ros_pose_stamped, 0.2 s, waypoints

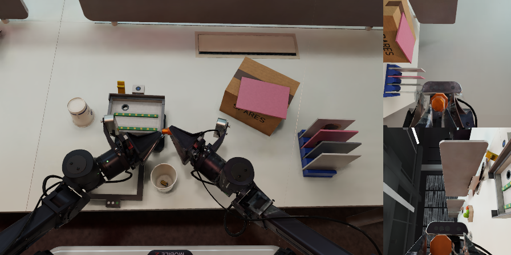R 301 -14 269, 69 73 0, 0 0 -100, 33. L 301 15 273, 57 -82 -1, 1 0 100, 11. Camera 8 -11 957, 41 -6 -91, -2 -100 6
right_pose: {position: {x: 0.3009, y: -0.0142, z: 0.2695}, orientation: {x: -0.656, y: 0.262, z: -0.262, w: 0.657}}
right_gripper: {position: 0.0326}
left_pose: {position: {x: 0.3011, y: 0.0152, z: 0.2728}, orientation: {x: 0.677, y: 0.215, z: 0.208, w: 0.672}}
left_gripper: {position: 0.0115}

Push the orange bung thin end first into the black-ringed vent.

right_pose: {position: {x: 0.3023, y: -0.0127, z: 0.2716}, orientation: {x: -0.654, y: 0.263, z: -0.261, w: 0.660}}
right_gripper: {position: 0.0327}
left_pose: {position: {x: 0.3020, y: 0.0149, z: 0.2747}, orientation: {x: 0.674, y: 0.215, z: 0.211, w: 0.675}}
left_gripper: {position: 0.0049}
